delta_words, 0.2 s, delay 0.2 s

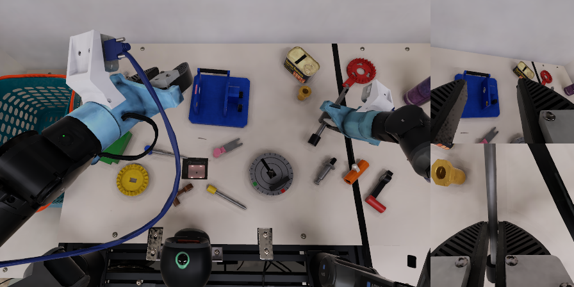R 290 626 246, -16 90 41, 84 34 -42, 9. L -83 373 235, 42 48 77, 87 -46 -19, 52. Camera 685, -1 96 29, 100 1 0

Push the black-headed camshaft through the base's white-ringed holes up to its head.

R left 23 up 22 away 3 tipaway 3 ccw 18 tipright 10 close 9 L right 5 up 6 away 2 tipaway 1 tipright 1 close 1
